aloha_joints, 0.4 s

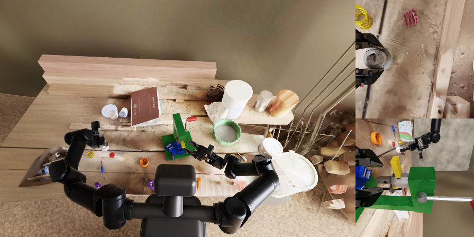R joints 107 -128 -49 -97 -62 -50 -3, 428 -73 160, 48 87 -4, 88 -48 1, 43. L joints -45 62 -44 -65 90 70 20, 461 520 52, 25 5 -97, 19 -98 0, 36. Camera -110 -7 1276, 56 0 -83, 4 -100 2
[-0.792, 1.088, -0.761, -1.143, 1.574, 1.224, 0.355, 0.34, 1.863, -2.239, -0.850, -1.696, -1.077, -0.867, -0.058, 0.41]

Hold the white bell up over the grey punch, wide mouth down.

[-0.764, 1.146, -0.700, -1.312, 1.757, 1.274, 0.548, 0.19, 1.895, -2.259, -0.841, -1.813, -0.934, -0.833, -0.254, 0.67]
